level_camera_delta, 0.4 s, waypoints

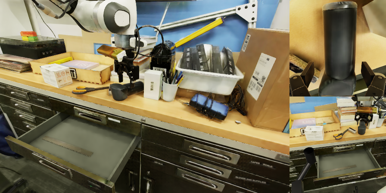R -77 269 613, -1 100 0, 71 0 -70, 80. Camera 329, 2 47 88, 100 -3 0

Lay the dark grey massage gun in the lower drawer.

R502536500501500498499
